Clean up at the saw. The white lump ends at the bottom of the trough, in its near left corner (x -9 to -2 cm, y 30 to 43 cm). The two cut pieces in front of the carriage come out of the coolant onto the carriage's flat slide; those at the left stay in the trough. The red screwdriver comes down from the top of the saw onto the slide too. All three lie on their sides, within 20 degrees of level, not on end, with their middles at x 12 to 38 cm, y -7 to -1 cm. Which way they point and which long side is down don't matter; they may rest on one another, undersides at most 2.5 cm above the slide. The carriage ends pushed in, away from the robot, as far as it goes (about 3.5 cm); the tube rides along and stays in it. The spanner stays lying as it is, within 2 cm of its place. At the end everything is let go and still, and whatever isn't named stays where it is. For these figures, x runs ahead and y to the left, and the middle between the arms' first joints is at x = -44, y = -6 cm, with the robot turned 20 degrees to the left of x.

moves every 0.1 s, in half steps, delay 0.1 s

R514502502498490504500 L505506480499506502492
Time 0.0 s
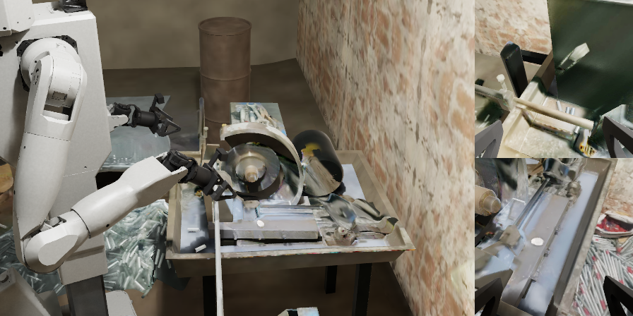C530 R495751634572561534543499410089e376740547 L444751745585537538540501409089e301740675

R530506503497480507500 L506516463499512502492
R548504500495474506500e611468425 L513528429500524504479
R558502494493472506500e629454411 L514538412501532507484
R555504499492466507500e638440409 L515546399500536509476
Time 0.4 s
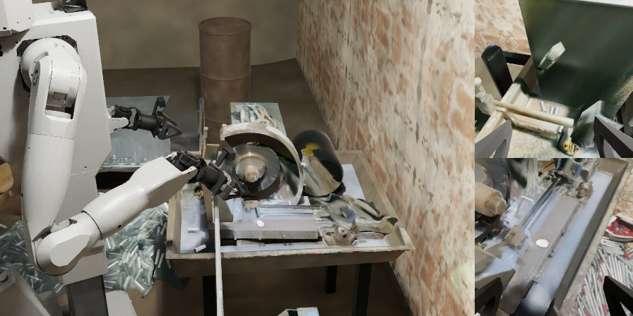C530 R501752636564564543556500417089e388737540 L448754731590538524526499403064e299740677

R560506499491464509500e647428414 L515546404500534509485
R566506495490462508500e653416416 L515544404501534507476
R570504497490460508500e658406423 L518544403501536507484
R571506495488460508500e657396431 L521540406504536506475
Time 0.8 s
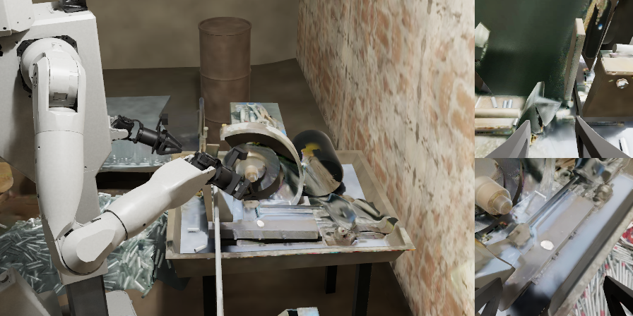C530 R507753638551569552571501429089e408727529 L452762708591542499500498400031e297740685

R573508494488460508500e656392444 L523540407504534506484
R574510492486458507500e647394457 L530538415504530506484
R575510490487460505500e638400473 L540538422503526503493
R572512491487460505493e625410487 L553530447504516502492
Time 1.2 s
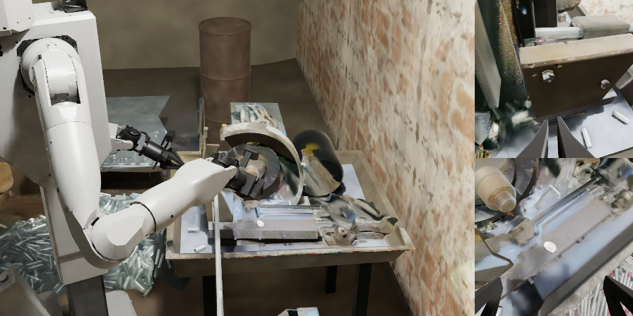C530 R514756640536573558584502445089e427716524 L459769687587545479477498403002e303742691

R569518494487458505493e616422500 L556524469504508502500
R567522498487456505493e608434514 L548514487
R567526498485456504500e603442525 L539508496
R566530500485454504493e598452536 L528506502
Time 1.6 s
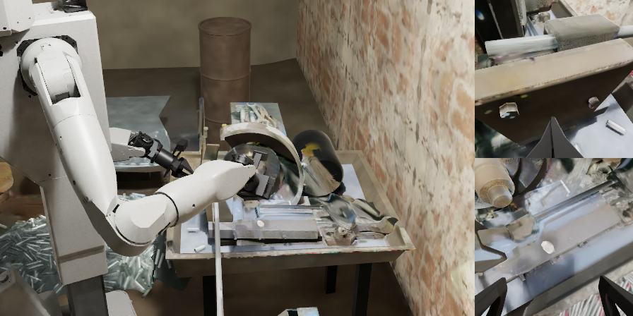C530 R519760642523577560592502462079e440708524 L469772682586545476473500404000e312746692

R563534502483452503495e594460545 L522508506
R559540505483450503492e590468554 L519508507
R556544508481450502495e586476561 L521506507
R552550511481448502491e582484571 L523504506
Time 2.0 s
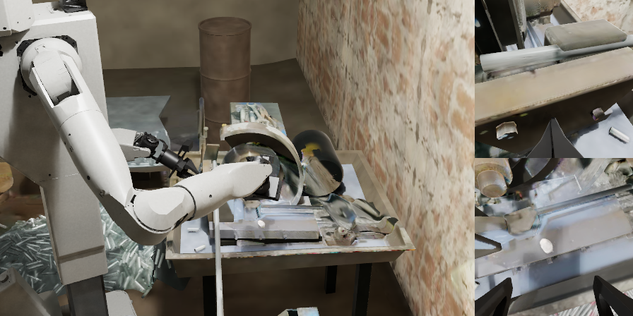C530 R524765643510581558598502480069e450705530 L472772682585546475472499404000e317747692

R547554517481448502494e577492577 L523504506
R541554521484450501490e570498583 L522504506
R538554522484452501494e563502584 L522504506
R536550523485458500490e555504582 L522504506
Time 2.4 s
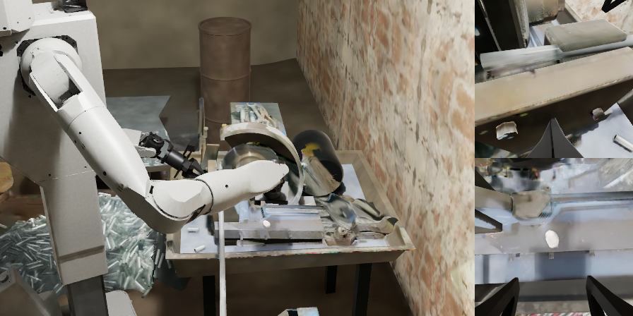C530 R528775645494586551600503507056e460704540 L477773682585546475473499404000e321748692

R532546526487464499494e546506578 L523504506
R522548534495472498492 L522504506
R511556534496478498495 L519504507
R496566529496488500500 L513504506
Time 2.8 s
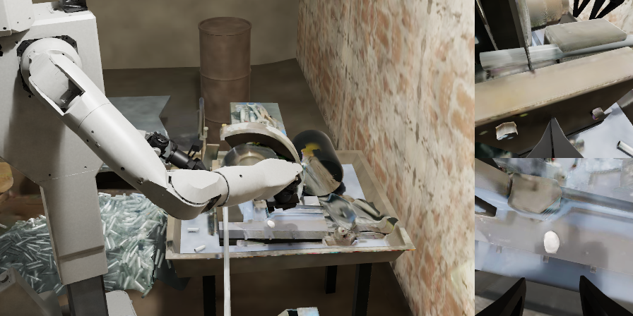C530 R533785651485589542596502530044e467706553 L479772682585546475472499404000e324749692

R500500500500500500500 L500500500500500500500
R500500500500500500500 L500500500500500500500
R508504488
R515512487 L502504501
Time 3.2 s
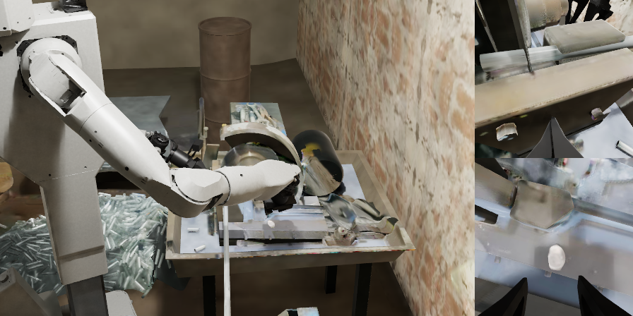C530 R534788652486590540595502530044e467707557 L479772682585546474472498404000e324749692

R496506498
R494504499
R493504497
R495504496
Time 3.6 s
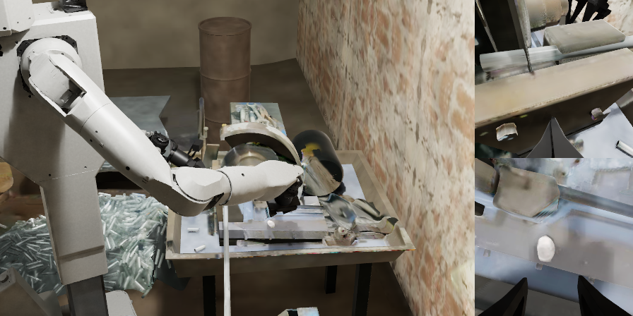C530 R534788653486590541595501531044e468707558 L479772682585546474472498404000e324749692

R495504496
R497504497
hold
hold
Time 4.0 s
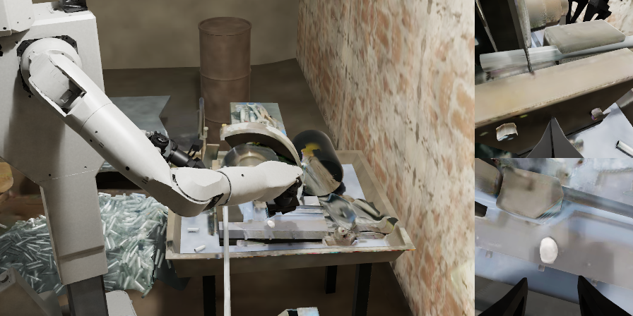C530 R533789653485590541595502531044e467708558 L479772682585546474472498404000e324749692

R491512505
R481524513501500503500
R480536515
R480540519
R490530513
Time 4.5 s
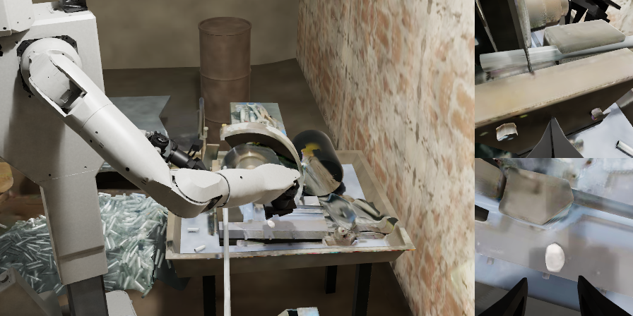C530 R530794655483590541595503531044e467710560 L479772682585546474472498404000e324749692

R498518505
R504508500
R507502499
R505500498
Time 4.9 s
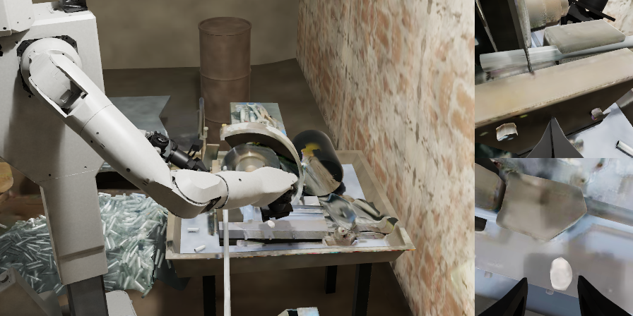C530 R529797656483589541595504531044e466711562 L479772682585546474472498404000e324749692

R504498500
R504498500
R504498500
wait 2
R505510504500496500500
R507520508
R507526508497496501500
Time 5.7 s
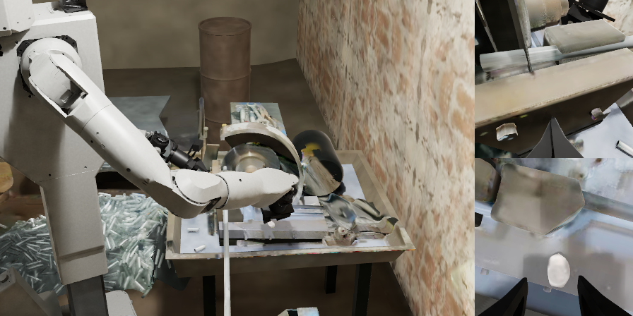C530 R531799655483590541595503532044e466712563 L479772682585546474472498404000e324749692

R498526514
R496518514
R497512507
R499510502500500500466
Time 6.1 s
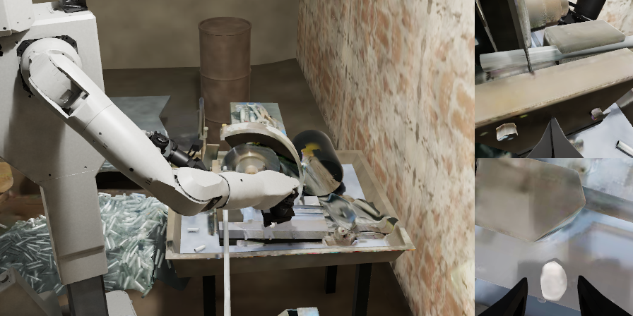C530 R530802658482590540594504534044e466713567 L479772682585546474472498404000e324749692

R500508500500500500466
R501506498500498500480
R499504497500498500489
R500504496500500500489
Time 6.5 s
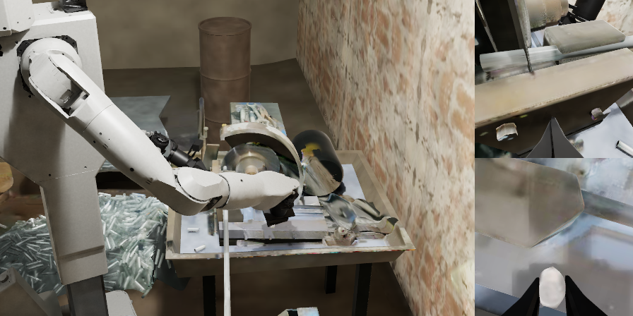C530 R530803658482589541594504535022e466713568 L479772682585546474472498404000e324749692

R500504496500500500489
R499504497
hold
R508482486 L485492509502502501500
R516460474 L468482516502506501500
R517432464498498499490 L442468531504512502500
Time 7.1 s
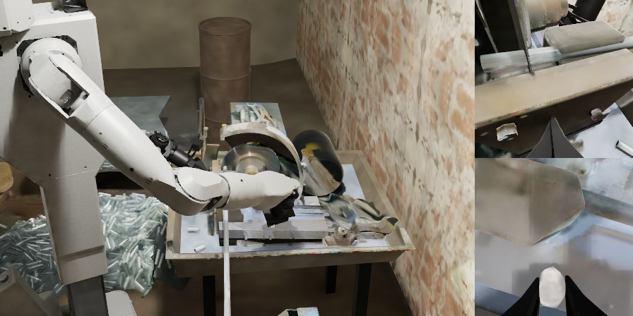C530 R530802656481590540593504535022e467711565 L479769682585545473470499405000e322748695

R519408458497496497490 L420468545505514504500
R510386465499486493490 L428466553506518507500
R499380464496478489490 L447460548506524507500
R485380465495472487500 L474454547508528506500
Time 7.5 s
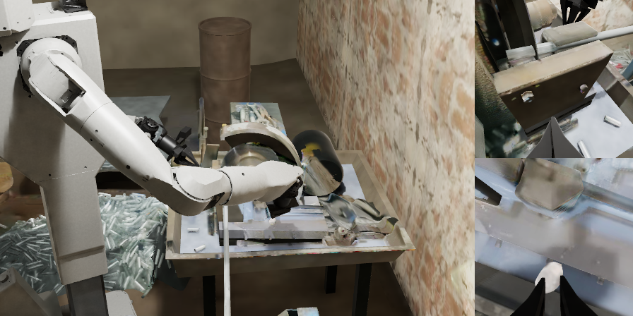C530 R531783649481591536590502543008e469703554 L465762689578549461457498410000e316745708

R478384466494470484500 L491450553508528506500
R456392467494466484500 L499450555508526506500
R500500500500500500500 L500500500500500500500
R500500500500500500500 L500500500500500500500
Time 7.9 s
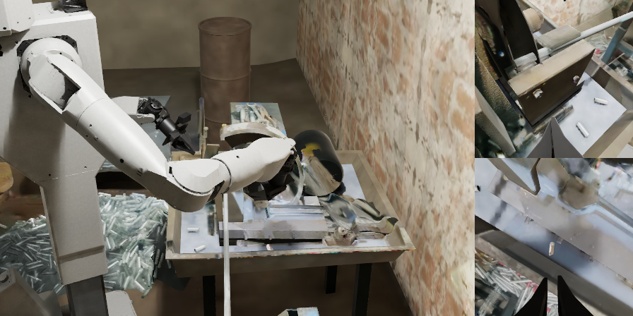C530 R527764643483594531582496557009e470695544 L466752698572552454445502416000e319742723

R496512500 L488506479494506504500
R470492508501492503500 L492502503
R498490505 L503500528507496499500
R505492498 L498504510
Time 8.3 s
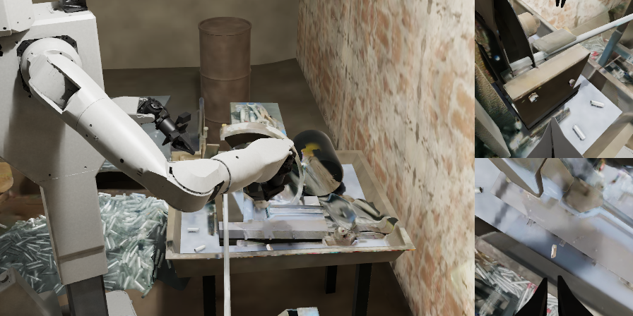C530 R526767644483594529582497557009e469695544 L464753694570551450443498418000e319743723

R502496501 L496506505
R501496503 L498504505
R499496502 L498504505
L498502504
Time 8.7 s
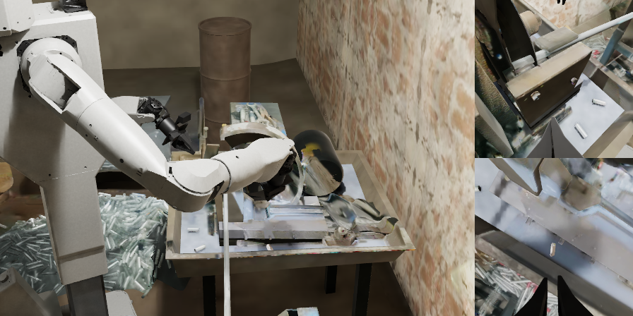C530 R526767644483594530582496557009e470695544 L464754694569552450443498418000e319742723

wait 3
R503518497497506503500
R507534494494512504500
R510560492491522505508
R505576494490524507508
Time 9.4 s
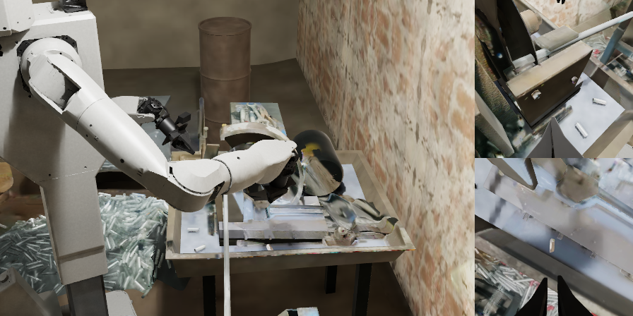C530 R530770642485595528586498551012e469697546 L464754694569552450443498418000e319742724

R500590491491526511509
R501592489491526511505
R503588493491526509507
R502584495491524509505
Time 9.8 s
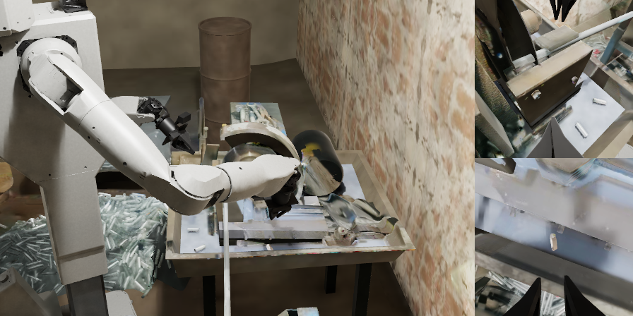C530 R532787640485596525594506534022e468702552 L464754694569552450443498418000e319742724

R497578501494518508500
R492572507495512506500
R486562511497506503500
R484554515
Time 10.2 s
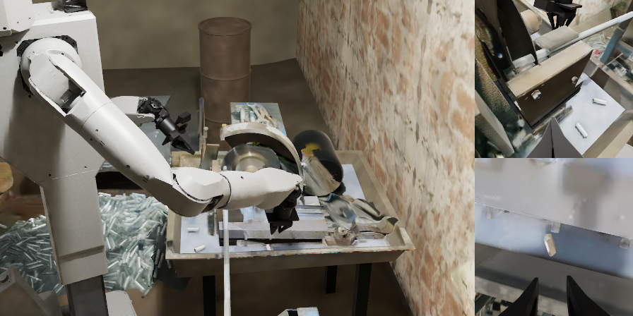C530 R532800640484596524596510524025e467708558 L464754694569552450443498418000e319742724

R484540510
R488530508
R494516504
R497508501
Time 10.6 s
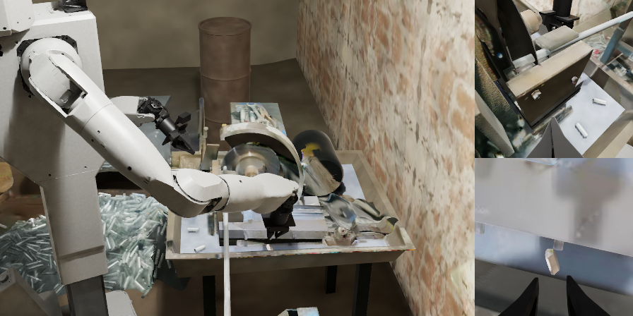C530 R530805643483596524596511524025e466711561 L464754694569552450443498418000e319742724

R496506498
R496504498
R496504498
R498504499
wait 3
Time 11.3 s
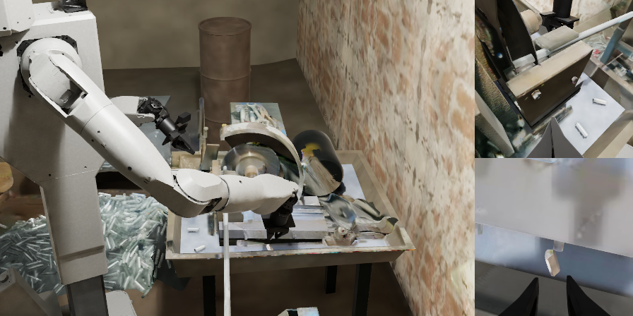C530 R530806642483596524596511524025e466711562 L464754694569552450443498418000e319742724

hold
R495516502499500502500
R489532506
R489540506
R484540510498500504500
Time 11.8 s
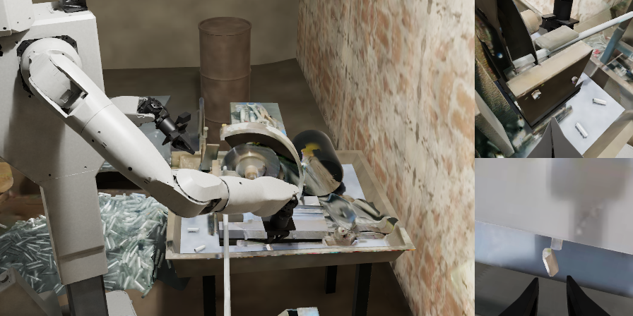C530 R529811642483596523596511524025e466712564 L464754694569552450443498418000e319742724

R491530509
R497522507
R498516508
R498516504
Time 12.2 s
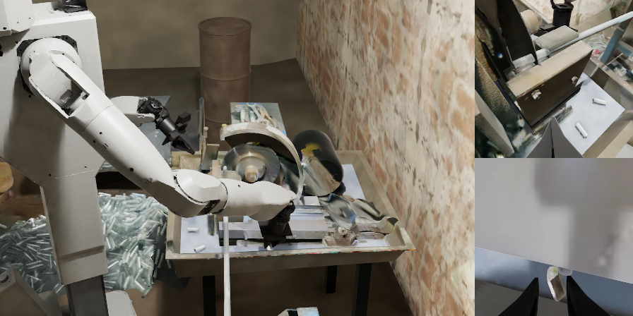C530 R528816644482596522596513524025e465715567 L464754694569552450443498418000e319742724

R500512500500500500475
R500508500500500500475
R498506499500500500489
R498504499500500500490
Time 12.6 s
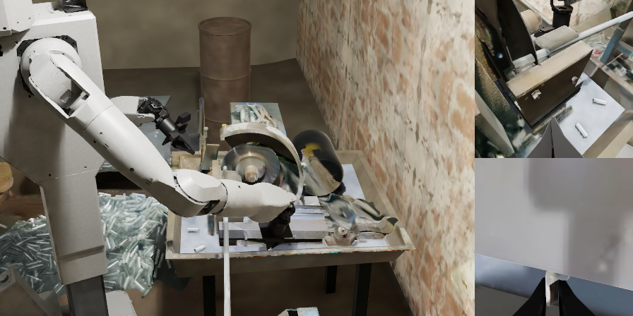C530 R528817643482596523596513524011e465715568 L464754694569552450443498418000e319742725

R498504499500500500490
R498504499
R498504499
R498504499
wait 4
R502490496 L499486511501508503500
R505476494 L498472523502516505500
R508458488 L503454541505524504500
R514440484 L505446551507526503500
